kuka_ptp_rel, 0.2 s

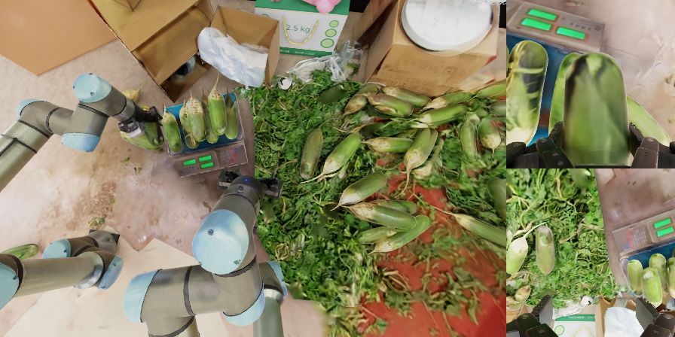R joints -72 -53 -112 -78 80 18, 368 -366 429, 48 -1 -88, 2 100 0, 87. L joints -100 -99 -99 -70 91 -45, 518 79 216, 3 2 -100, -58 82 0, 69. Camera 278 -426 1029, 17 11 -98, 16 -98 -8

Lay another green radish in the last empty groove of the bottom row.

R: GRIP(87.4)
L: PTP_REL {A1 -2.96, A2 -4.39, A3 6.17, A4 -1.74, A5 0.11, A6 2.43}
L: GRIP(43.7)
